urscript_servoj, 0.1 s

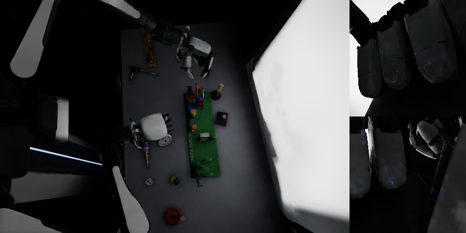R joints -38 -109 48 67 89 -123, 306 95 56, 9 64 -76, -99 -5 -16, 47, tips 32 108 70, 35 36 77, 22 72 5, 35 72 -11, 50 70 -24. L joints 58 -60 89 2 -43 -9, 498 259 124, -3 -99 -15, 100 -2 -1, 25, tips 37 -97 72, 37 -46 72, 19 -71 12, 34 -70 -2, 41 -78 -26. Camera 358 -130 866, 3 29 -96, 99 -11 0
servoj([-0.6642, -1.8966, 0.8454, 1.1779, 1.5481, -2.1479]) # right
rq_move(128) # right
set_thumb([0.032, 0.108, 0.070]) # right
set_index([0.035, 0.036, 0.077]) # right
set_middle([0.022, 0.072, 0.005]) # right
set_ring([0.035, 0.072, -0.011]) # right
set_little([0.050, 0.070, -0.024]) # right
servoj([1.0187, -1.0411, 1.5544, 0.0283, -0.7554, -0.1550]) # left
rq_move(188) # left
set_thumb([0.037, -0.097, 0.072]) # left
set_index([0.037, -0.046, 0.072]) # left
set_middle([0.019, -0.071, 0.012]) # left
set_ring([0.034, -0.070, -0.002]) # left
set_little([0.041, -0.078, -0.026]) # left

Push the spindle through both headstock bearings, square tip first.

servoj([-0.6654, -1.8902, 0.8347, 1.1638, 1.5532, -2.1526]) # right
rq_move(114) # right
rq_move(173) # left
